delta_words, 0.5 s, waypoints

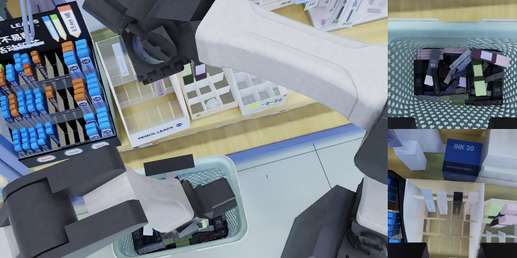R -60 610 335, -21 86 46, 91 1 41, 11. L -36 902 139, -12 95 28, 98 6 21, 21. Camera 775, 0 93 37, 100 0 0

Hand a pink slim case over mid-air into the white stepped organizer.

R right 3 down 23 away 5 tipnear 2 cw 3 tipright 2 close 11 L right 28 down 78 away 4 ccw 1 tipright 2 open 1
